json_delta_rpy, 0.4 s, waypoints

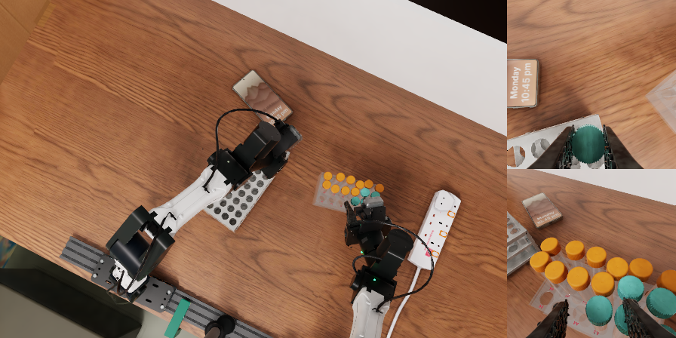R 408 -160 139, 69 55 -47, 60 -80 -6, 37. L 455 57 132, 55 -33 -77, -43 -90 8, 21. Camera 159 -11 1470, 16 8 -98, 44 -90 0

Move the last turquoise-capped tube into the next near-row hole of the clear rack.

{"right": {"position": {"x": -16.6, "y": 12.0, "z": 73.8}, "rotation": {"roll": 0.4, "pitch": -3.1, "yaw": 4.3}}, "left": {"position": {"x": 7.5, "y": -0.3, "z": 92.3}, "rotation": {"roll": -1.2, "pitch": -3.3, "yaw": 0.1}, "grip": 0.18}}
